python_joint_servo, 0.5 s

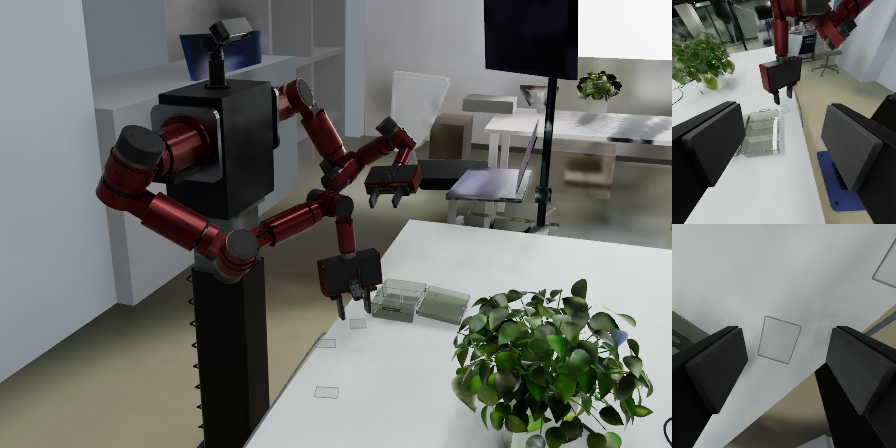R joints 149 -104 28 58 40 -95 -69, 438 -151 48, 11 3 -99, -78 -61 -11, 59. L joints -115 -76 117 -106 -80 73 57, 421 151 240, 0 -93 -36, -99 6 -15, 58. Camera 946 -1676 866, -32 88 -34, 94 34 0
right.servo_j([2.593, -1.807, 0.496, 1.018, 0.696, -1.660, -1.199])
right.gripper.move(0.059)
left.servo_j([-2.009, -1.319, 2.049, -1.842, -1.401, 1.278, 0.997])
left.gripper.move(0.058)

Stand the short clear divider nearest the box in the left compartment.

right.servo_j([2.694, -2.013, 0.587, 0.680, 0.670, -1.707, -0.963])
right.gripper.move(0.060)
